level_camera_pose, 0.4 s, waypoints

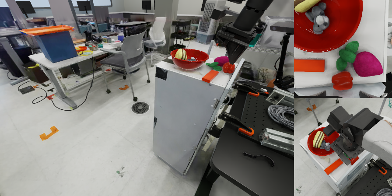R 331 164 440, -13 97 22, 65 -8 75, 66. Camera 226, -1 63 78, 100 1 0
R583541360487597522565492575066

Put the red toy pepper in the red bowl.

R582552361487597522565492575066
